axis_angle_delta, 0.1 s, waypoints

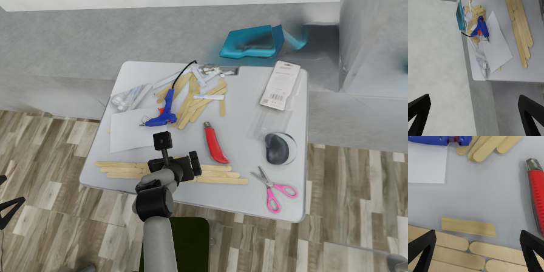R 623 -94 50, 63 17 -76, 31 -95 4, 90. L 439 236 232, 77 -47 -43, -40 17 -90, 89. Camera 436 -351 729, 35 26 -90, 19 -96 -20

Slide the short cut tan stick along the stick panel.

right position: 0.3 1.0 -0.7; rotation: 0.90 -0.32 -0.31 1.0; gripper: 8.9
left position: 0.7 -0.4 -0.3; rotation: -0.86 0.21 0.46 2.5
